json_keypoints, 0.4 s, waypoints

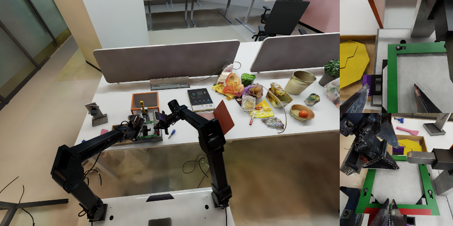R 402 4 115, -6 84 -54, 100 7 0, 0. L 400 118 99, 60 6 -80, 5 -100 -4, 63. Camera -89 -68 831, 64 -3 -77, -9 -100 -3
{"right": {"points": [408.8, -97.0, 179.2, 392.1, 3.2, 114.6, 412.0, 4.6, 114.6]}, "left": {"points": [327.2, 110.8, 194.0, 401.7, 76.4, 97.0, 397.5, 159.3, 100.1]}}

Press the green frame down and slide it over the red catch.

{"right": {"points": [411.0, -98.1, 160.4, 396.3, 1.5, 94.3, 416.3, 2.5, 94.5]}, "left": {"points": [327.0, 123.5, 208.6, 405.7, 85.9, 116.1, 401.5, 169.5, 116.4]}}
